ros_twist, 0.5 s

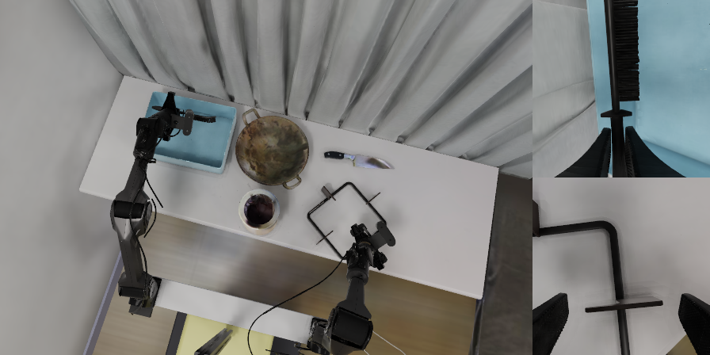R 322 -393 75, 39 -29 -87, -70 -71 -7, 89. L 581 344 164, 60 0 -80, -80 0 -60, 11. Camera 77 -96 1484, 26 7 -96, 24 -97 0

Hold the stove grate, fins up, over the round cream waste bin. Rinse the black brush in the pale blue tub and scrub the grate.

right_twist: {linear: {x: -0.002, y: -0.001, z: 0.023}, angular: {x: 0.50, y: 0.09, z: -0.49}}
right_gripper: {position: 0.090}
left_twist: {linear: {x: 0.000, y: 0.000, z: 0.000}, angular: {x: 0.00, y: 0.00, z: 0.00}}
left_gripper: {position: 0.000}
